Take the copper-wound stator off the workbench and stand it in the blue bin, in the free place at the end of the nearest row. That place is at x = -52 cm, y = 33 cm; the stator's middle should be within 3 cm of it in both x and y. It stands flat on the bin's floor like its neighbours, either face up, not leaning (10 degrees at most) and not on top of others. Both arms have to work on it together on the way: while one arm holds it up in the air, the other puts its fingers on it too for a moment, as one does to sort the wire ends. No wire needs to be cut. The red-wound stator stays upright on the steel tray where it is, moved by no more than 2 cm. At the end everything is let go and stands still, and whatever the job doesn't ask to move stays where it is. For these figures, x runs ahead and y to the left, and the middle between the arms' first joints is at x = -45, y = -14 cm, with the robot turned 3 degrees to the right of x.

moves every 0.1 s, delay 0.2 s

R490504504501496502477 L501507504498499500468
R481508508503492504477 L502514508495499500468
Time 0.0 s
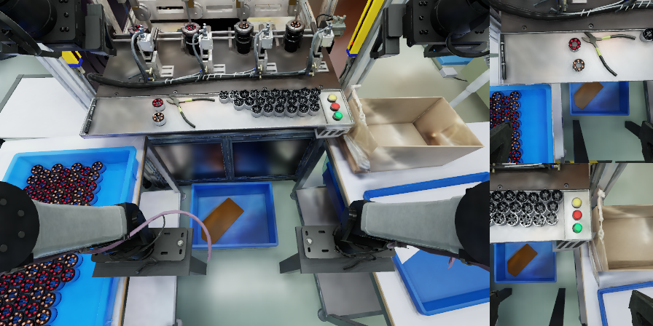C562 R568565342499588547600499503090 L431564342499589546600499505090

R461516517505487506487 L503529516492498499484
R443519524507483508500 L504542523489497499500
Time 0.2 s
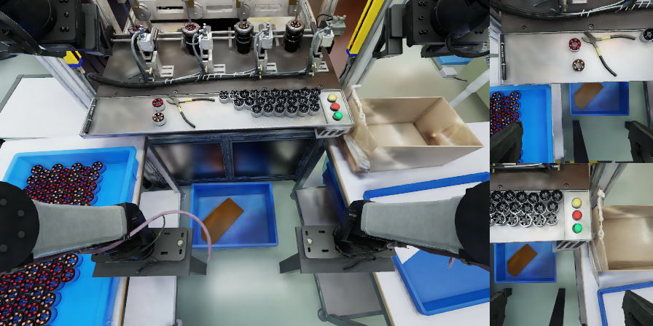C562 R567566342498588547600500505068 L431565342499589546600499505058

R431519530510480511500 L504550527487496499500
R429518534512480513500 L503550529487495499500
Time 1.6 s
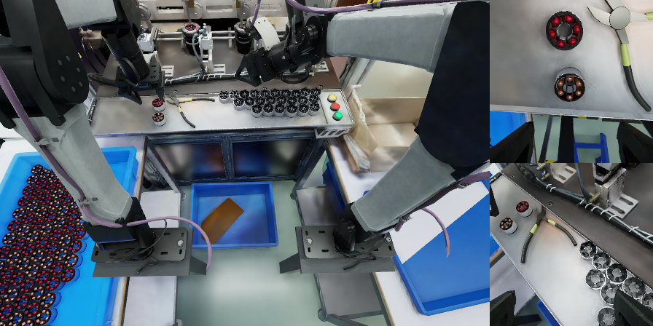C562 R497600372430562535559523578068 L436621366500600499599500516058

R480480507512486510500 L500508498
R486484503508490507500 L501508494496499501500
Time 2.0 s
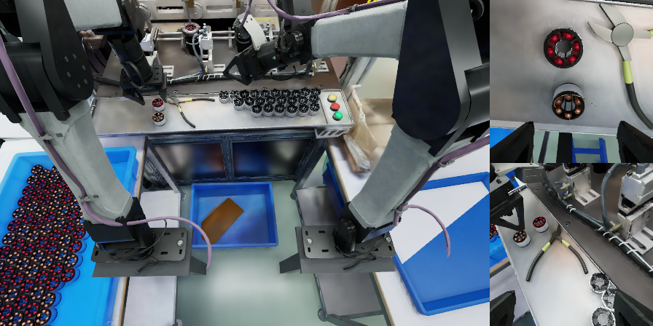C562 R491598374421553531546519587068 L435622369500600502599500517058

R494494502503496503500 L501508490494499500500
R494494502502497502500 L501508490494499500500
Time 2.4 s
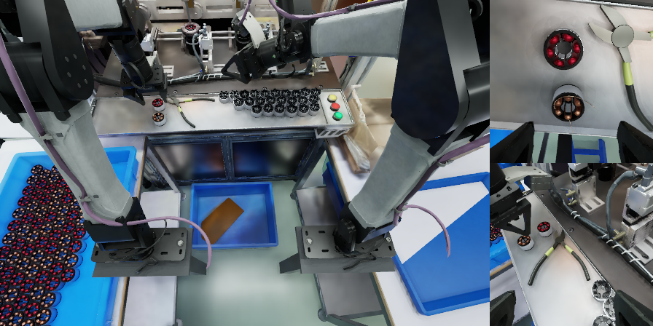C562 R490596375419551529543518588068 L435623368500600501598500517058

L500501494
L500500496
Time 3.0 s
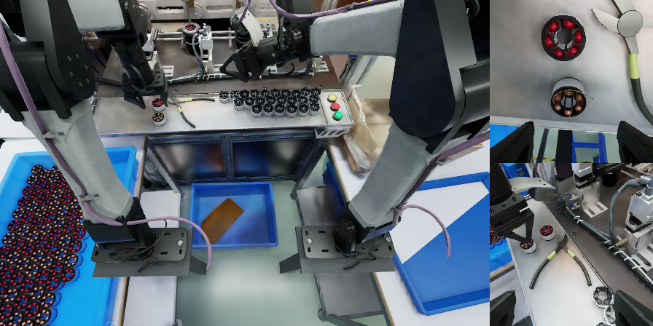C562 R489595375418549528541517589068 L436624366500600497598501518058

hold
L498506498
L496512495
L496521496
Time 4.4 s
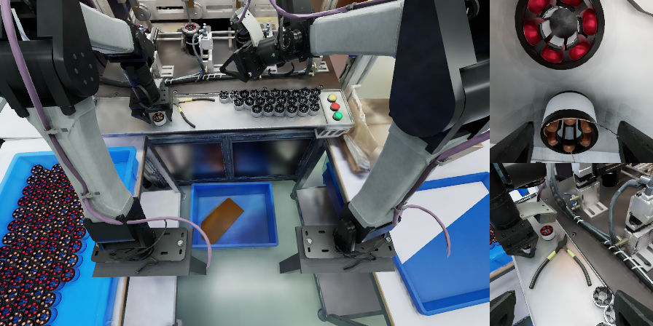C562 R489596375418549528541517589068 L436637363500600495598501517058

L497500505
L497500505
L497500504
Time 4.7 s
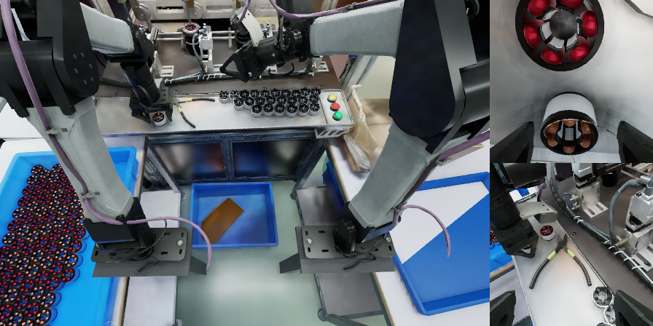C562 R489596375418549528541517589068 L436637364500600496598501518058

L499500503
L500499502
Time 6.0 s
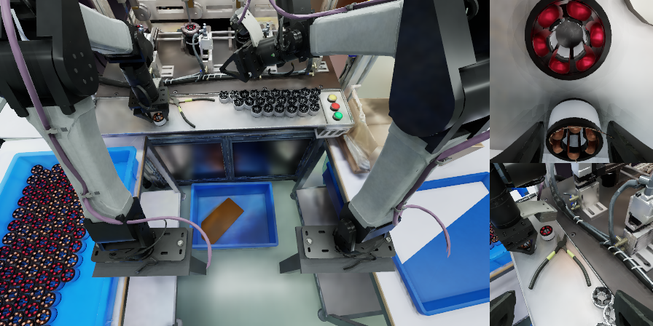C562 R489596375417549528541517590068 L435637364500600497598501518034

R463509489508478510500 L500499500500500500492
R454509486510475512500 L500499500500500500492
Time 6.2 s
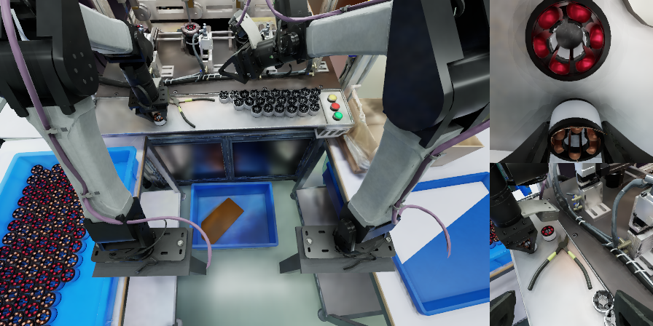C562 R486599376415547524536517592068 L435637365499600497598501518034

R448507483511474513500 L500492500500500499490
R447507482511474514500 L500486500500500498490
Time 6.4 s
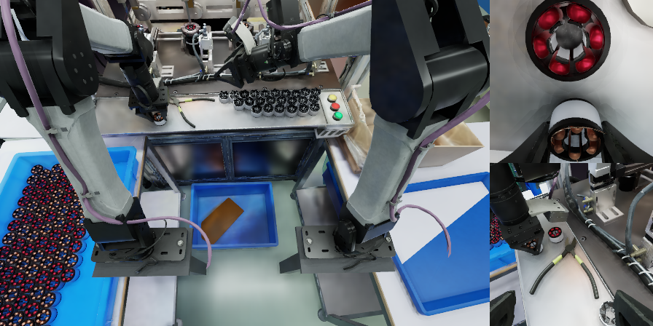C562 R480602375411543516525516596068 L435637365499600497598501518034

R447506483511475513500 L500473499502500490490
R448505484511476513500 L500462498503500483490
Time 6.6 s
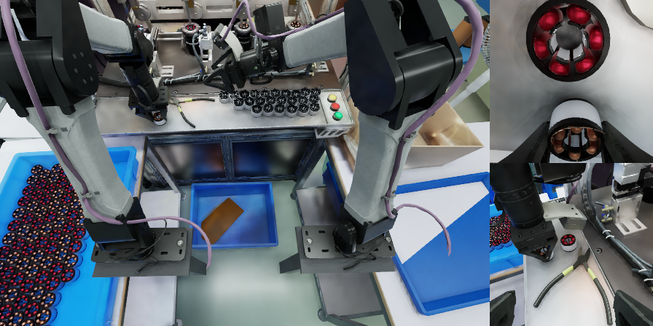C562 R472605373408537507512513598068 L435636365499600497598501517034

R448506483509479511500 L498452496504500474490
R449507483507481510500 L499444497507501468490
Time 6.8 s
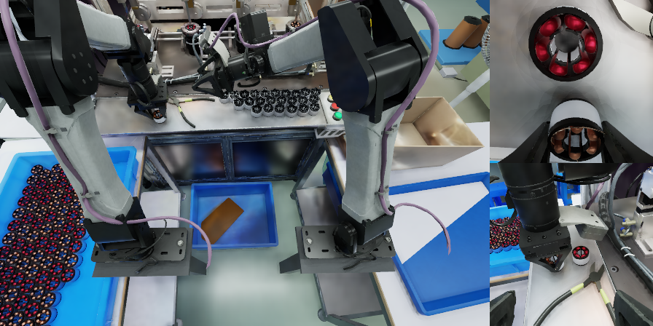C562 R463607372405532498501508600068 L434634365505600497598495518034

R450508483505487507500 L502443496508502464490
R451509483503492505500 L506446493507503462490
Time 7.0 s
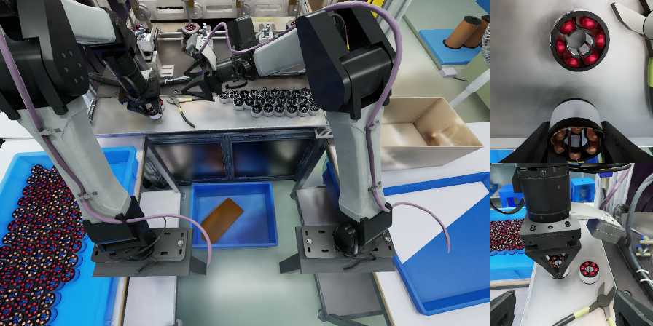C562 R454609370404528490491504600068 L431628366518598500596482520034

R456509485501496503500 L511457492506504465490
R458509490 L515468492505504467490
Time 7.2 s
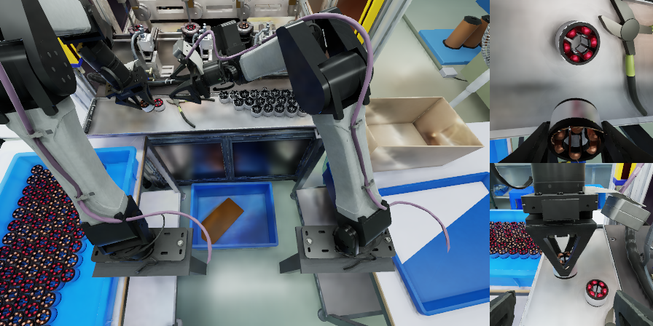C562 R446610368404525485485500599068 L429620367533594505592466519034

R467508495 L517484491502504476490
R474508498 L517493492499503483490
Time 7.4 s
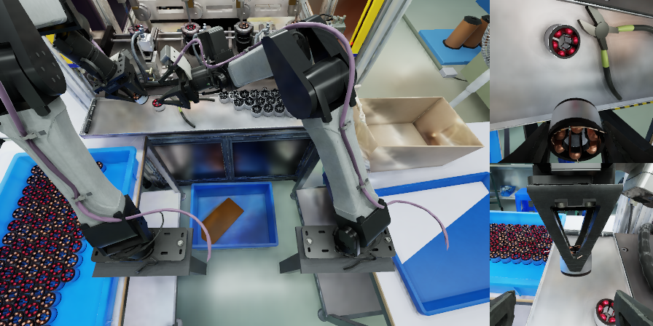C562 R439612365404524483482499598068 L428614367546588509587453516034

R484507499498502499500 L514494495500502489490
R490506500498502499500 L511493497500501492490
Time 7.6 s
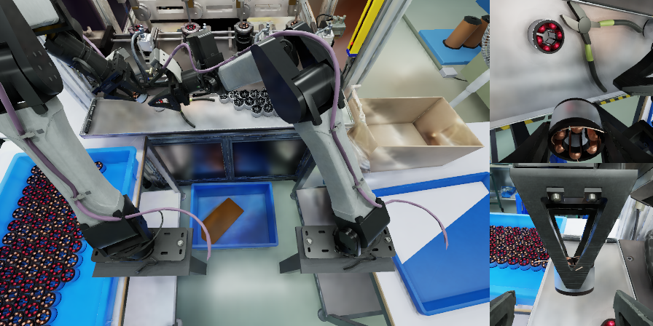C562 R434612364404524483482499598068 L429614366553584507583447515034

R495506500 L508494498500500494490
R498505500 L507495497500500494490
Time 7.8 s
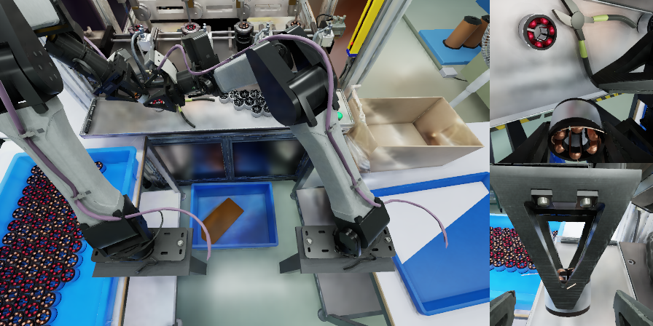C562 R432613365404524484483499599068 L430614365555583507582445514034

R498505499 L506496498500500496490
R499505498 L504497499
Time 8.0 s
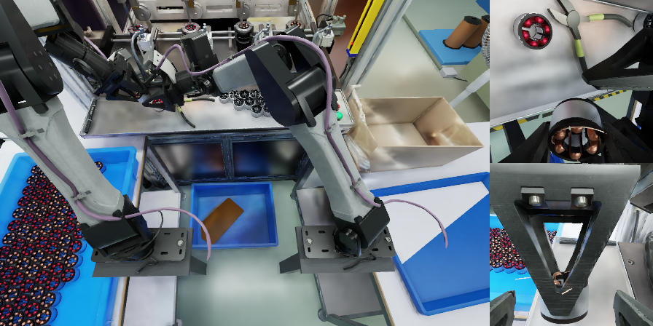C562 R432613365404524485484499599068 L431613365557582507581443514034

R499505498 L502499499
R499505498
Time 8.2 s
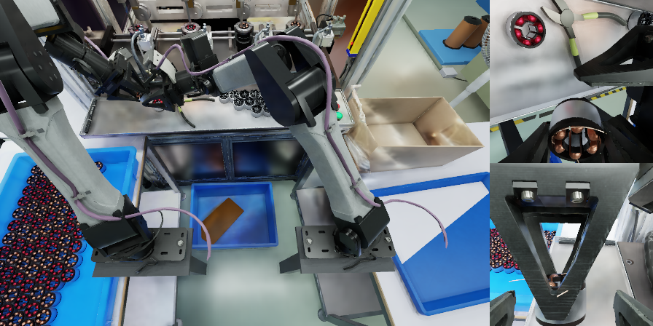C562 R432613365404524485484499599068 L432612365558581507580441514034

R499505498
R499503498
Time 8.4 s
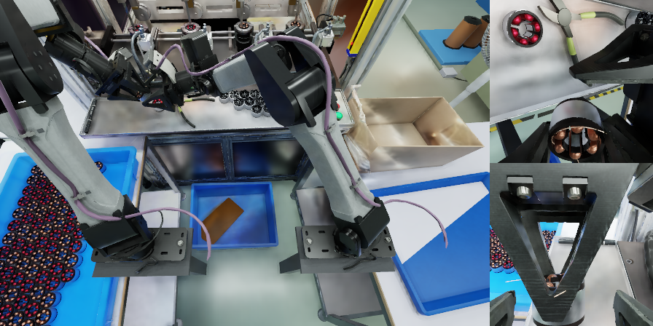C562 R431613365404524485484500599068 L432612365559581507579441514034

R500501499
hold
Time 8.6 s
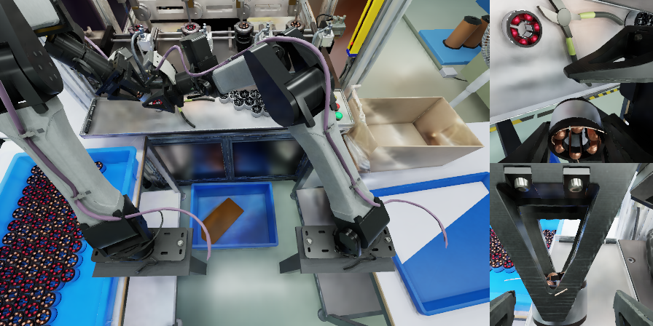C562 R431614365404524485484501599068 L432612365559581507579441514034

hold
hold
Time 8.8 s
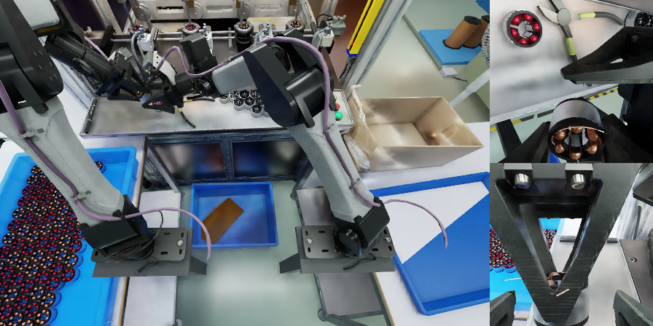C562 R431614365404524484484501599068 L432612365559581507579441514034

R501500500500500500462
R501500500500500500462
R501500500500500500480
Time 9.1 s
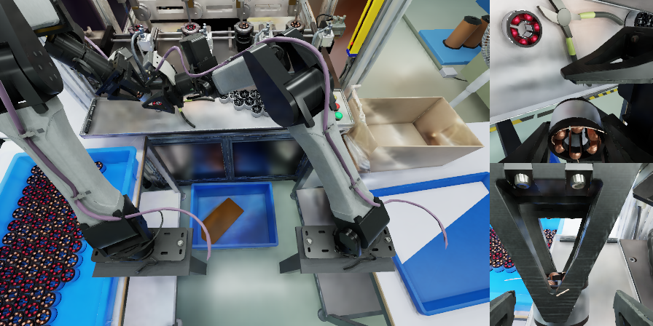C562 R431614365404524484484501599050 L432612365559581507579441514034

hold
hold
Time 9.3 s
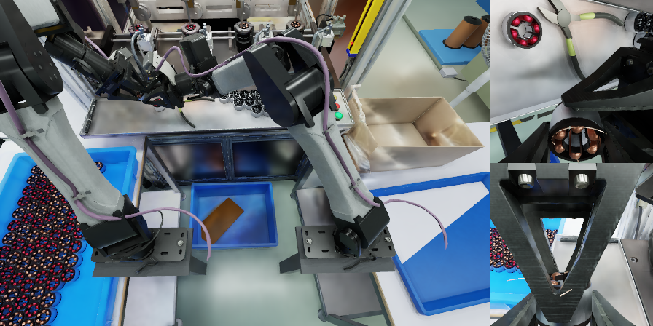C562 R431614364404524484484501599034 L432612365559581507579441514034

hold
R500500501500500500506
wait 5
R500499500500500500535 L499500499
R500499500500500500535
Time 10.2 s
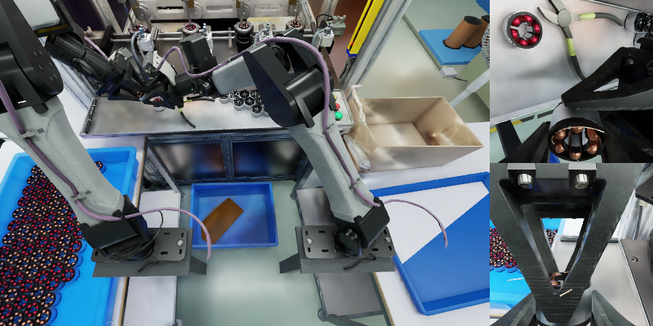C562 R431614364404524484484501599034 L432612365559581507579441514034

R506498501500500500522 L491499494
R511496502 L483498489
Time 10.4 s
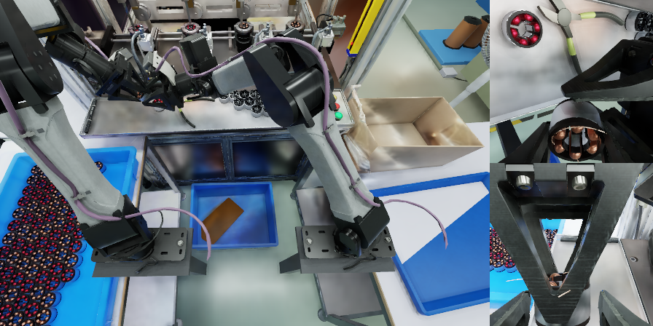C562 R431614364404524484484501599067 L432613365559580507579441515034

R523494502 L465498475499496502490
R535490504 L451498463498494504490
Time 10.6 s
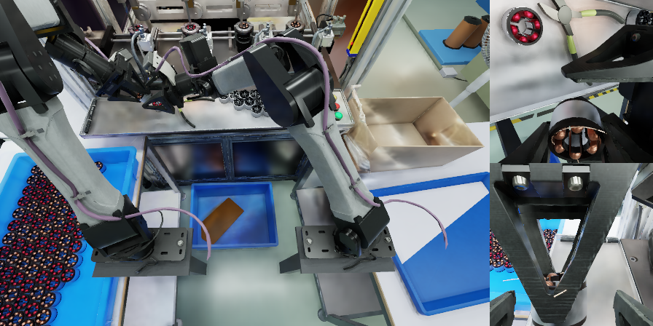C562 R432615364404525484484502599068 L430613363559580507579441516034

R545481506 L443496451497492507490
R547469507503498503500 L442492445497492509490
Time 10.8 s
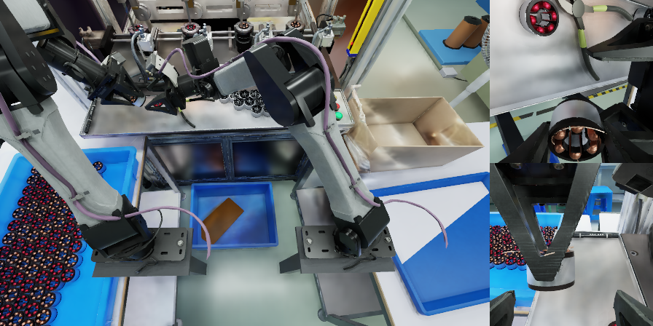C562 R435618365405526485485504599068 L424614359559581507578441521034

R546464503504497503500 L447492440496491510490
R545468499503496503500 L450494437495491511490
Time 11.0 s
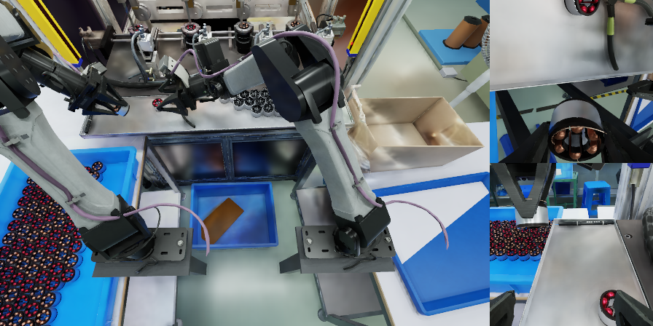C562 R443617368405527487487504599068 L414614350555583510578444528034

R539475495501495502500 L454497433494489512490
R534482493500495501500 L455499431493488513490
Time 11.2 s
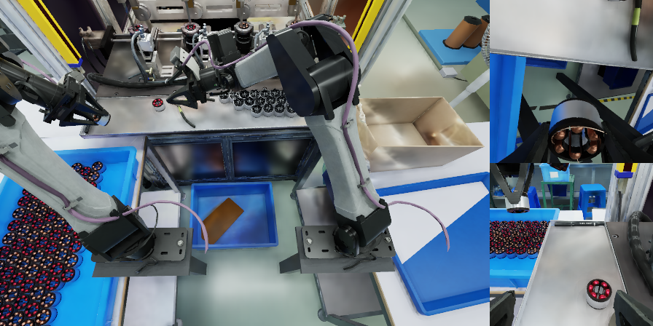C562 R450612370404526488488501599068 L405613340551585512578448536034

R524486491499495501500 L458502429492487513490
R517488489499495501500 L459504429492487514490
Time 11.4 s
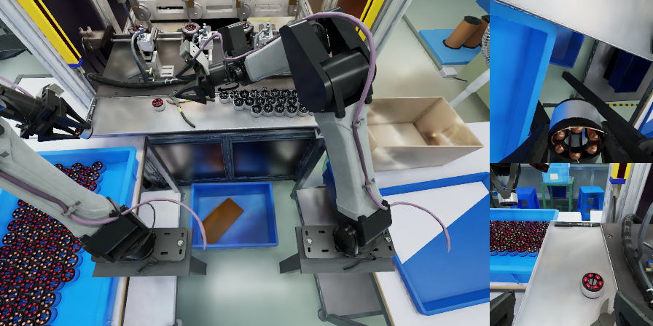C562 R455610371404525488487500599068 L398613329546588512577454545034

R510487488499496501500 L463509427491487515490
R506487489499496501500 L465511426491486516490
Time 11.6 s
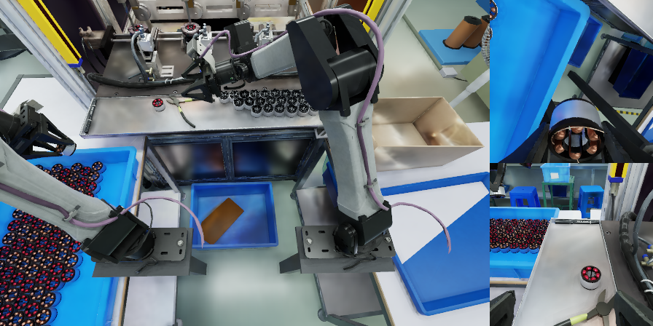C562 R458610371404526487487501599068 L392614317541590512574459554034

R505486490500497502500 L469514425491486517490
R505485491500497502500 L470517425491486518490
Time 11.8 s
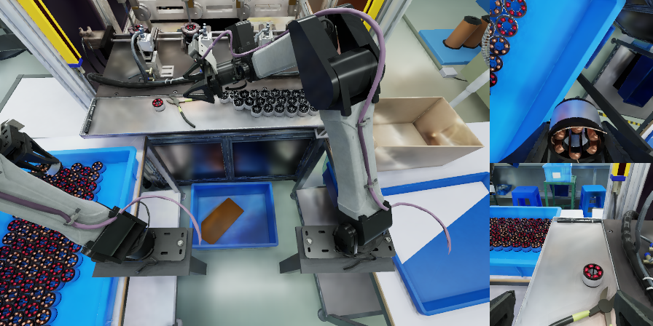C562 R458611371404526486486501599068 L388616305535593512569466563034

R505485492500497502500 L475523425490487517490
R504484493500497502500 L477527425490488517490
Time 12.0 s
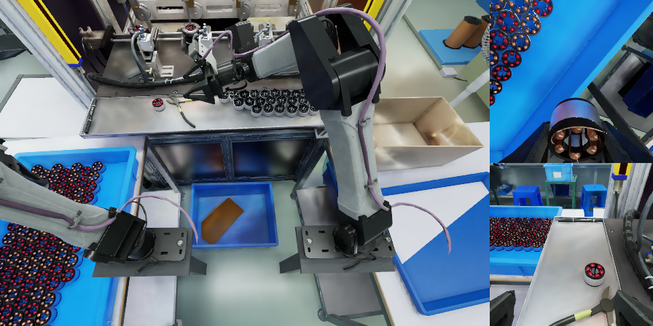C562 R459611371404526486486502599068 L385618292529595511564472572034

R504486494 L482533427490489517490
R503492496 L484537428490490517490
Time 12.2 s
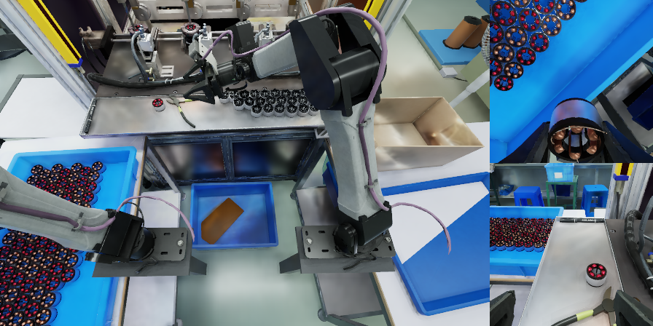C562 R459609370404525485484501599068 L384623280524597509558478579034

R502499497 L487544433490492517490
R501504499 L487549437490493517490
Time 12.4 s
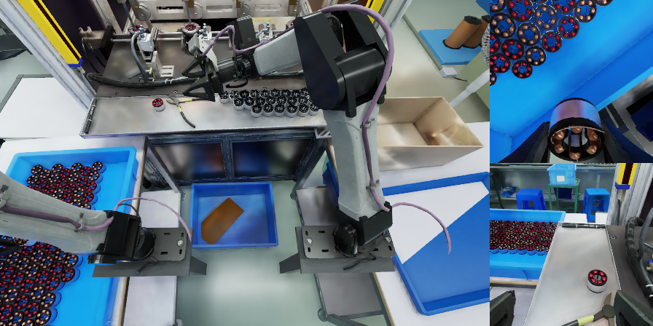C562 R459606369404524484483500599068 L385629269519598507551484584034

R500505499 L488554447491495516490
R500503500 L487557454491496514490
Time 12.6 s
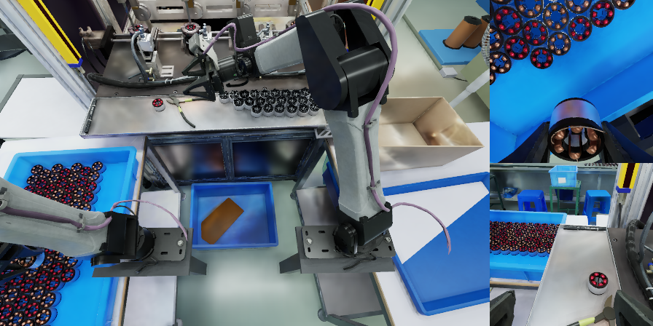C562 R460606369404524483483501599068 L387636260514599505546489588034

R500503501 L486551466493499511490
R500503501 L483542472493502510490
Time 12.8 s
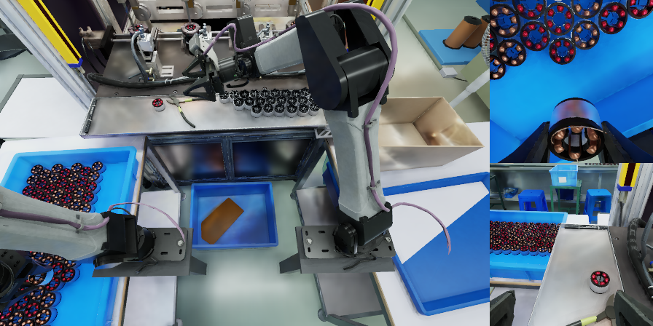C562 R460606368404524483483501599068 L389645253511599504542492590034

R500503501 L480527479494503510490
R500502501 L482517484495503509490
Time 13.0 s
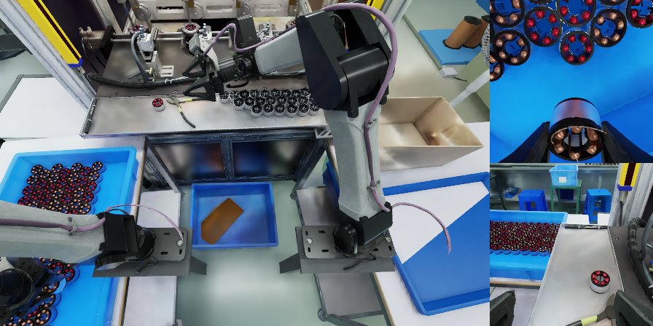C562 R460606368404524483483501599068 L390653250510600503541494591034

R500502501 L485509488496502507490
R500502501 L488505491497501505490
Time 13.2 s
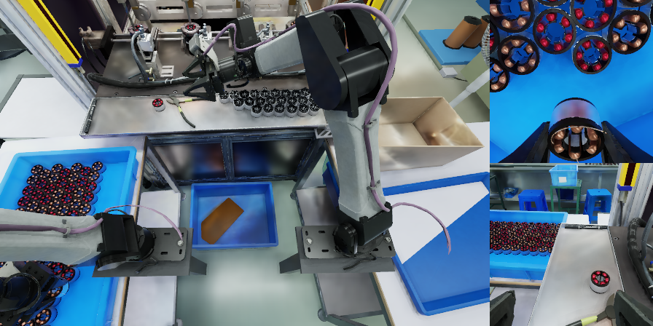C562 R460606368404524483483501599068 L388656249506600501543496590034

R500502501 L492504493497501503490
R500502501 L494504494
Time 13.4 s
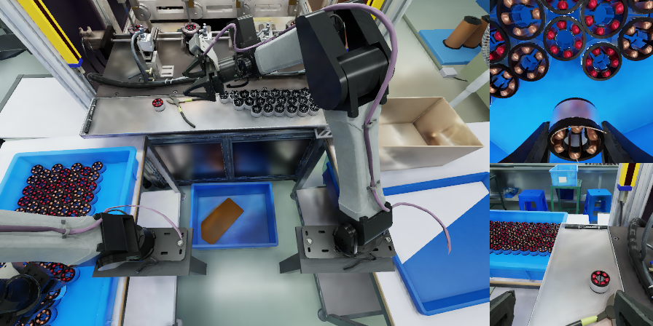C562 R460606368404524483483501599068 L387656248504600500543498590034

R499502501 L495504494
R499502501 L495504495
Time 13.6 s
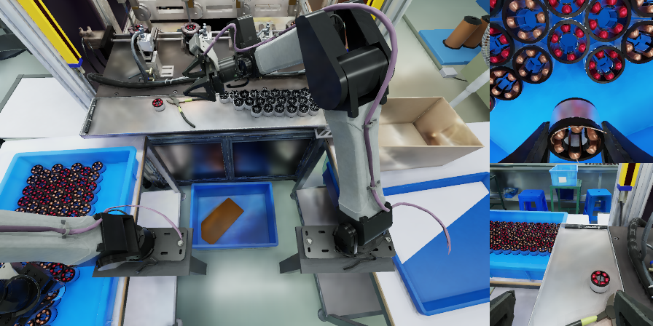C562 R460606368404524483483501599068 L386656248503600500543499590034

R499502501 L496503495
R499502501 L497501496
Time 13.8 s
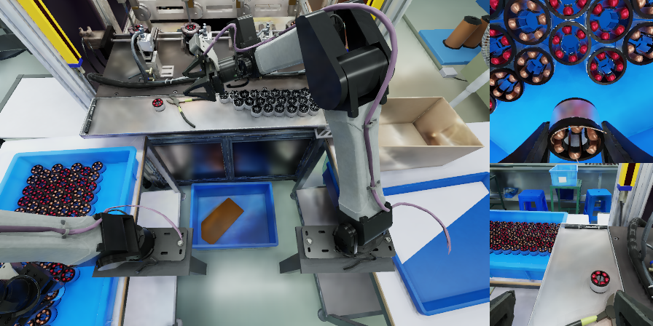C562 R460606368404524483483501599068 L386657247503600500544499590034

R499502501 L497500497
R500502501 L498500498
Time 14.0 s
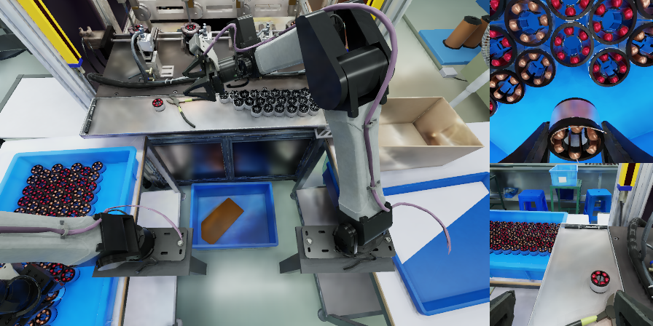C562 R460606368404524483483501599068 L386657247502600499544500590034

R500502501
R499502501
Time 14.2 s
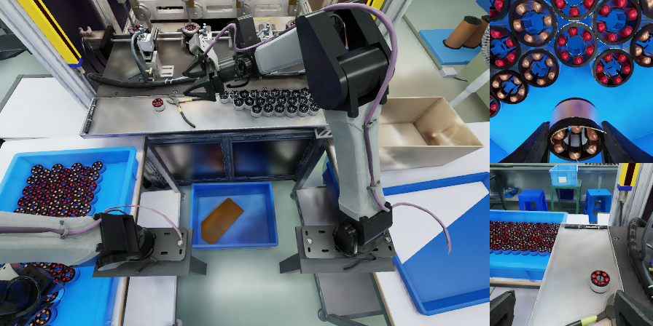C562 R460606368404524483483501599068 L385657247502600498544501590034

R500502501
hold
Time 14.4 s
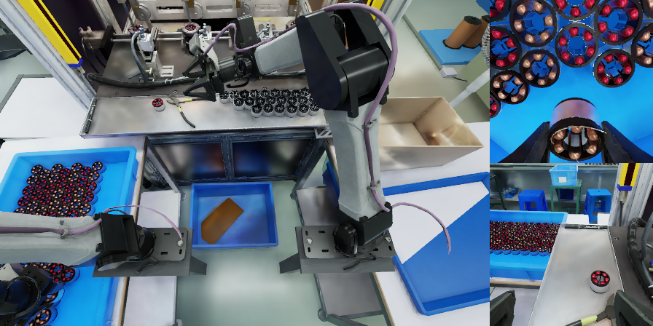C562 R460606368404524483483501599068 L386657247502600498544501590034

hold
hold
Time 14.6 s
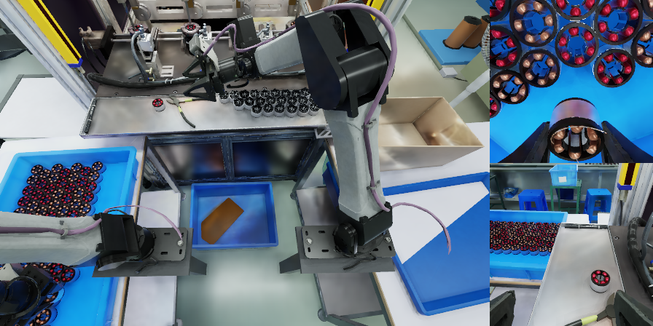C562 R460607368404524483483502599068 L386657247502600498544501590034

hold
hold
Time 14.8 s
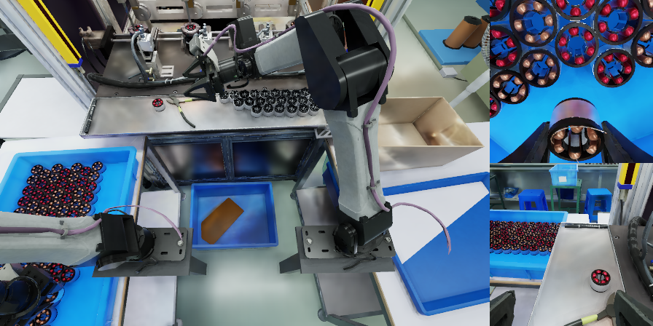C562 R460607368404524483483502599068 L385657246502600498544501590034

hold
hold
hold
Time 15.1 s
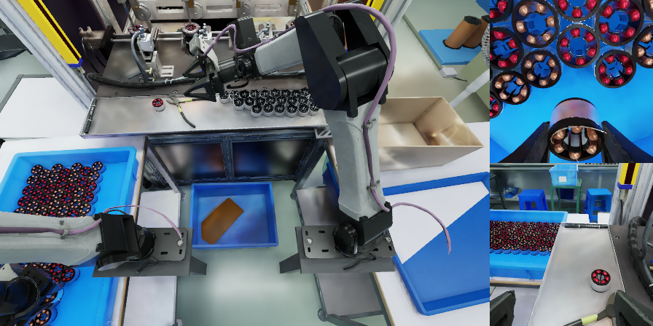C562 R460607369404524483483502599068 L385657246502600498544501590034

L501505501
L502509501
L502517501
L502522501
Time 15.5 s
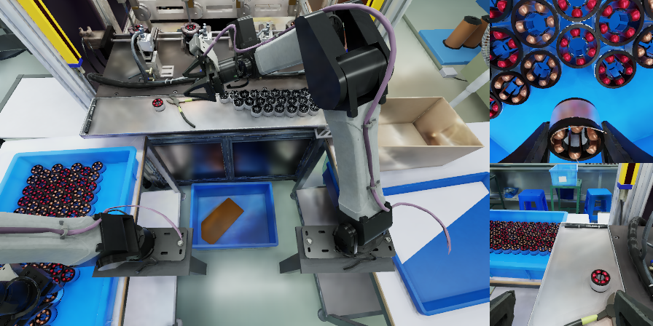C562 R460607369404524483483501599068 L385658246502600498544500590034

L502524501
L502523501
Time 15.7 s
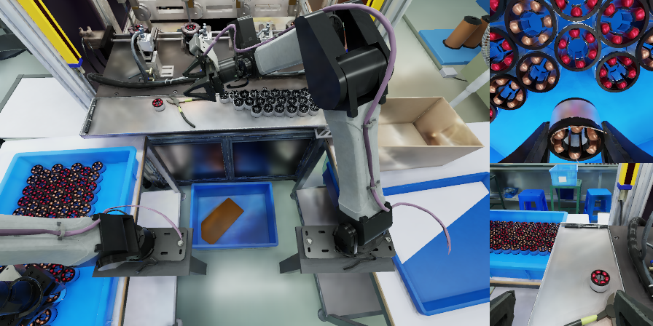C562 R460607369404524483483501599068 L385661246503600499544500590034

L500519500
L499516500
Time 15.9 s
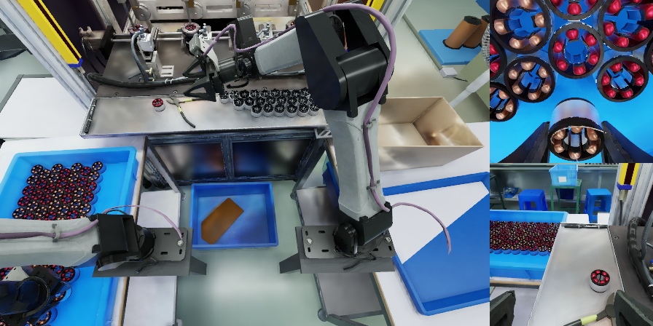C562 R460607369404524483483501599068 L386665247504600499544499590034

L500511500
L501507500
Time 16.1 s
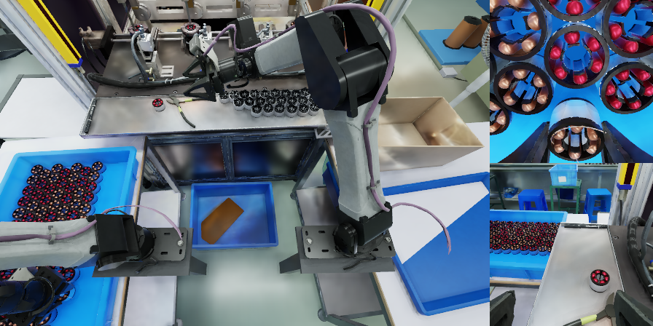C562 R460607369404524483483501599068 L386668247503600499544500590034

L502503501
L503502502
